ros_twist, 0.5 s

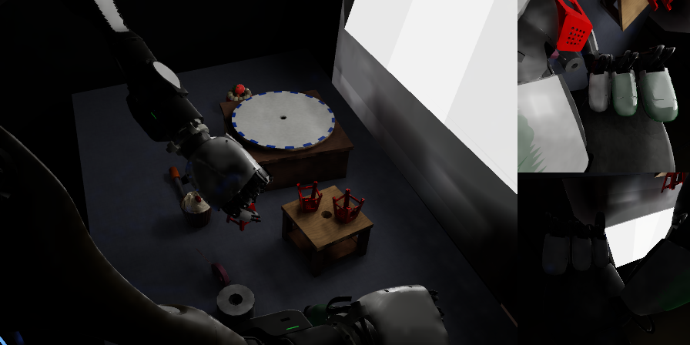R 457 -310 142, 27 80 -53, -96 29 -4, 95, tips 25 135 70, 27 12 78, 19 75 5, 35 73 -7, 50 72 -24. L 392 -21 87, -2 -6 -100, 38 -92 4, 25, tips 39 -103 66, 38 -52 69, 19 -76 8, 34 -74 -5, 46 -74 -24. Camera 222 -608 667, 25 73 -64, 95 -32 0

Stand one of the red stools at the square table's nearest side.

right_twist: {linear: {x: 0.000, y: -0.001, z: 0.000}, angular: {x: 0.00, y: 0.00, z: 0.00}}
right_gripper: {position: 0.095}
right_thumb: {thumb_x: 0.000, thumb_y: 0.000, thumb_z: 0.000}
right_index: {index_x: 0.000, index_y: 0.000, index_z: 0.000}
right_middle: {middle_x: 0.000, middle_y: 0.000, middle_z: 0.000}
right_ring: {ring_x: 0.000, ring_y: 0.000, ring_z: 0.000}
right_little: {little_x: 0.000, little_y: 0.000, little_z: 0.000}
left_twist: {linear: {x: 0.046, y: -0.084, z: -0.095}, angular: {x: 0.08, y: -0.02, z: 0.12}}
left_gripper: {position: 0.009}
left_thumb: {thumb_x: 0.000, thumb_y: 0.000, thumb_z: 0.000}
left_index: {index_x: 0.000, index_y: 0.000, index_z: 0.000}
left_middle: {middle_x: 0.000, middle_y: 0.000, middle_z: 0.000}
left_ring: {ring_x: 0.000, ring_y: 0.000, ring_z: 0.000}
left_little: {little_x: 0.000, little_y: 0.000, little_z: 0.000}
